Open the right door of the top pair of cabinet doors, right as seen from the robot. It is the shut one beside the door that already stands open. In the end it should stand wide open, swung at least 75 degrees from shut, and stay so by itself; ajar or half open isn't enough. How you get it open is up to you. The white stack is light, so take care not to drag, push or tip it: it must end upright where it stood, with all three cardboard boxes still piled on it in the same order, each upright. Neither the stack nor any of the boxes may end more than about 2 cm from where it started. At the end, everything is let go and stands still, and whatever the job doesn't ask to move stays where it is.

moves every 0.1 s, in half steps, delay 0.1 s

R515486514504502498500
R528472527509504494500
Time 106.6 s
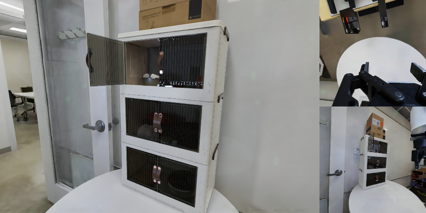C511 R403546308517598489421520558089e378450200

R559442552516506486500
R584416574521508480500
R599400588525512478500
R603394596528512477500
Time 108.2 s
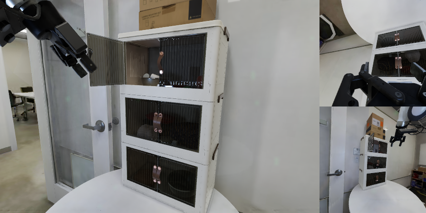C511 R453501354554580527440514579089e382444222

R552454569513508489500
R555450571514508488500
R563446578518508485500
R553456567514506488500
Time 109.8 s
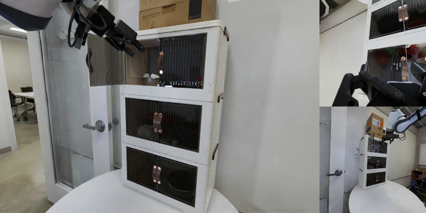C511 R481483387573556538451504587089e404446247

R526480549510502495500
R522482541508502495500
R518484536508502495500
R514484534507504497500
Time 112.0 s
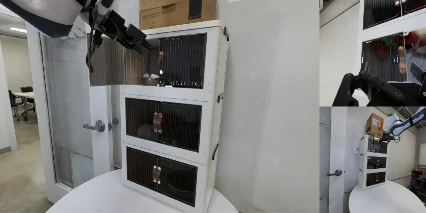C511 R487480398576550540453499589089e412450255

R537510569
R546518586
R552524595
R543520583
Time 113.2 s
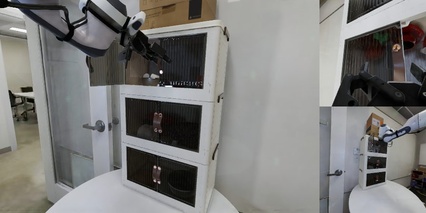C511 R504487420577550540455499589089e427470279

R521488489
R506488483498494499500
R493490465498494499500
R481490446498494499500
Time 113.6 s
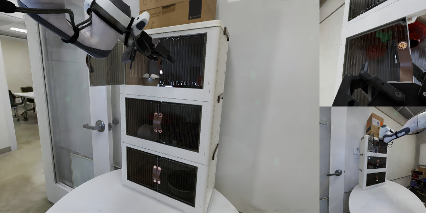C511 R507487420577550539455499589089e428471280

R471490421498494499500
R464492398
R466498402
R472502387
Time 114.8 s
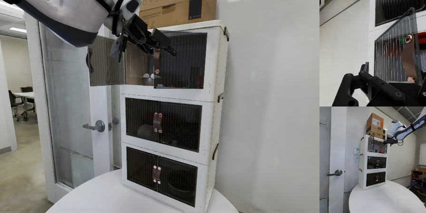C511 R506484389577549541453500589089e415450253

R534510375
R540510379
R538508392
R539508402
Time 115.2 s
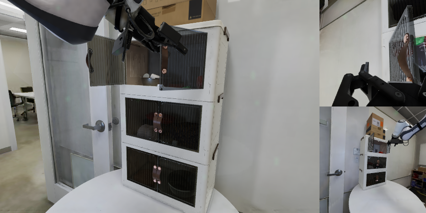C511 R512485375578549540455500589089e411447246

R536508414498494503500
R531506425499494502500
R521506438
R516506447
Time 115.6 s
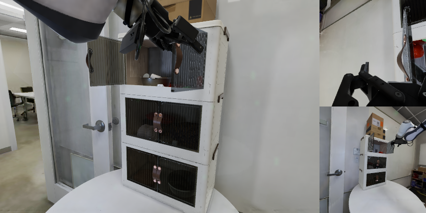C511 R520485365577549540455500589089e409446242

R513504456
R511502460
R508502463
R507502465
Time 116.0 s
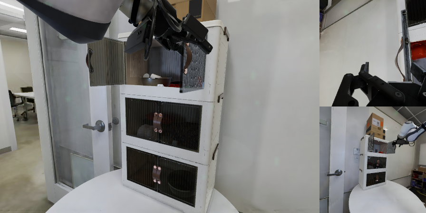C511 R524485361577550540454500589089e409445241

R506502466
R506502466
R508502467
R503502472
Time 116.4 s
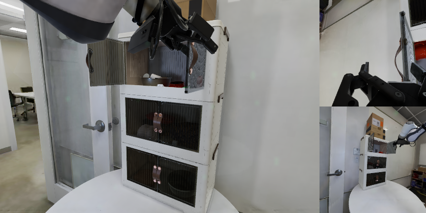C511 R526485359577550540454500589089e410445241

R498502476
R495502478
R493502481
R493500481
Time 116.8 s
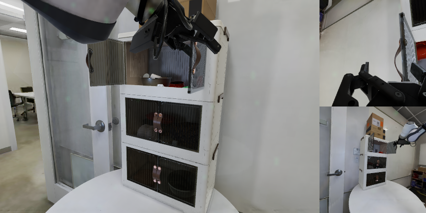C511 R527486357577550540454500589089e409445240

R493498484
R494498491
R495498497
hold
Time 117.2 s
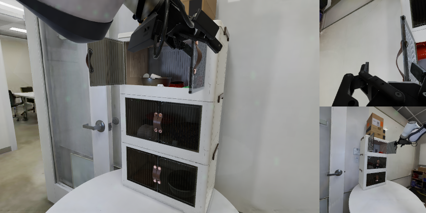C511 R526485355576550541453500588089e408445239

R500502504
R501502505
R501502505
R501500505
R501500505
R501500505
R501500505
R502500504
R502500504
R505500503
R505500503
R484500483
R469500467
R460500457
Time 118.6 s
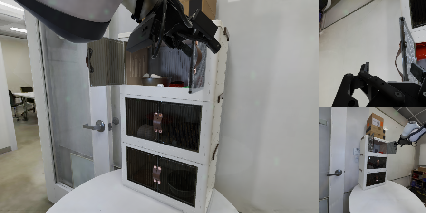C511 R525486355576550541452500588089e407445239

R456498445
R457498439
R462498439
R467500443
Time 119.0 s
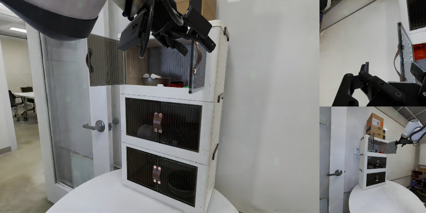C511 R521485351576550542452499588089e402444236

R473500448
R474500454
R476500459
R476500462
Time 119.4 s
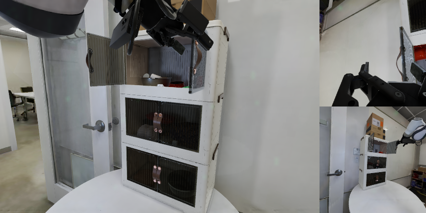C511 R519485347576550541452499588089e398443233

R478500463
R480500467
R483500473
R486502477
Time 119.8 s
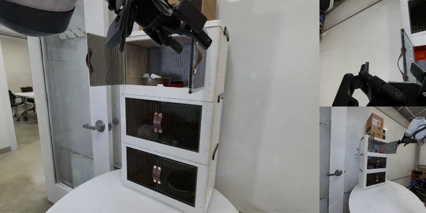C511 R517485344576550541453500588089e395443232

R488502481
R489502484
R490500485
R490498485
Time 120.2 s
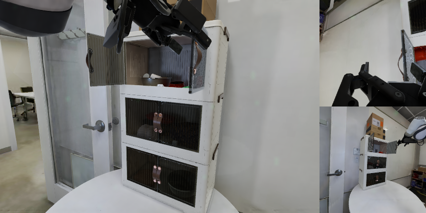C511 R516486343576550541453500588089e394443231

R489498487
R492500490
R493500496
hold
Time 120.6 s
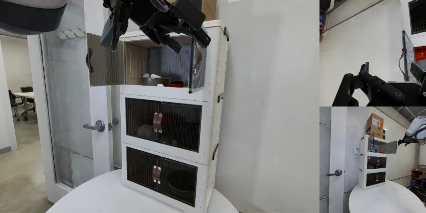C511 R515485341576550541453500588089e393443230

hold
hold
R503500502
R503500502
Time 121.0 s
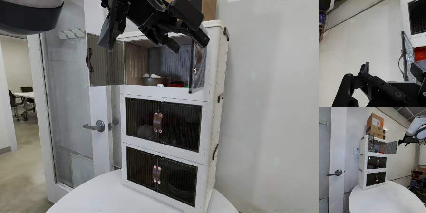C511 R515485341576550541453500588089e392443229

hold
hold
hold
hold
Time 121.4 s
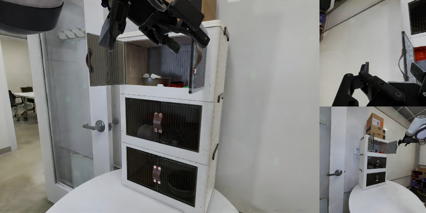C511 R515485341576550541453500588089e392443229

hold
hold
hold
hold
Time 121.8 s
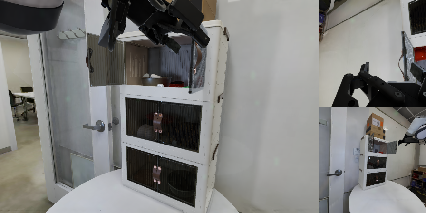C511 R515485341576550541453500588089e392443229

hold
hold
hold
hold
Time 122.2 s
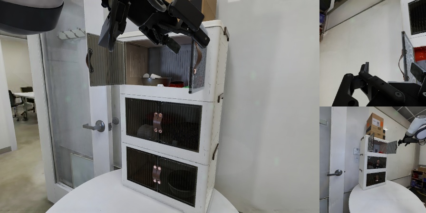C511 R515485341576550541453500588089e393443229

done
